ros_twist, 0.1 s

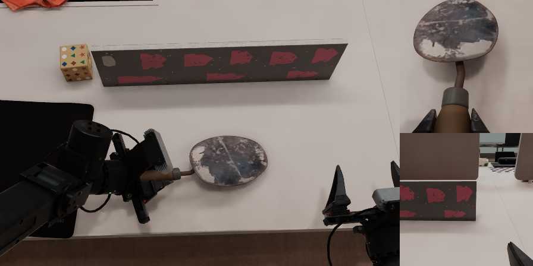R 246 -286 163, 100 6 -1, 6 -100 -3, 87. L 279 54 69, 23 -73 -65, -95 -32 3, 29. Camera 7 6 856, 41 -3 -91, -3 -100 1

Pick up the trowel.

right_twist: {linear: {x: 0.000, y: 0.000, z: 0.000}, angular: {x: 0.00, y: 0.00, z: 0.00}}
right_gripper: {position: 0.087}
left_twist: {linear: {x: 0.000, y: 0.000, z: 0.000}, angular: {x: -0.02, y: 0.01, z: 0.01}}
left_gripper: {position: 0.000}
